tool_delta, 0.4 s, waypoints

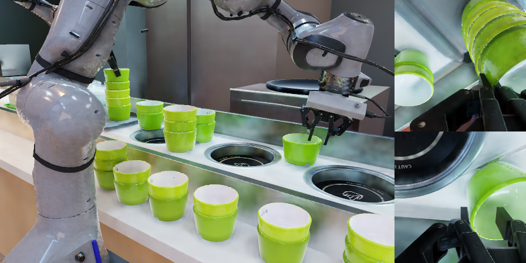R 346 267 899, -4 93 37, -92 -18 36, 40. L -340 132 1414, 29 93 22, -24 -15 96, 6. Camera 345, 0 27 96, 100 0 0

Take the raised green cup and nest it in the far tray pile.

R495491522503500498499 L508495516499499500494
